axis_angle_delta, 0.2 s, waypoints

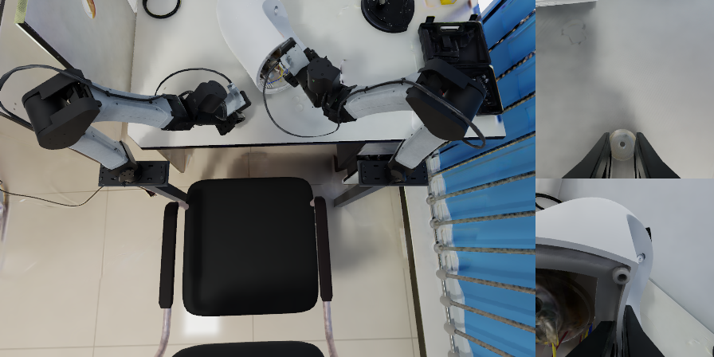R 315 -74 171, 89 43 -15, 44 -74 51, 7. L 177 74 36, 31 -59 -75, -88 -48 2, 19. Camera -209 -15 879, 22 0 -98, 0 -100 0

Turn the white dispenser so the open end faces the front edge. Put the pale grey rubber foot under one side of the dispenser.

right position: 0.5 -1.6 -0.6; rotation: 0.65 0.32 -0.69 15.2; gripper: 0.0
left position: 5.7 0.5 2.5; rotation: -0.66 -0.35 -0.67 9.8; gripper: 1.3
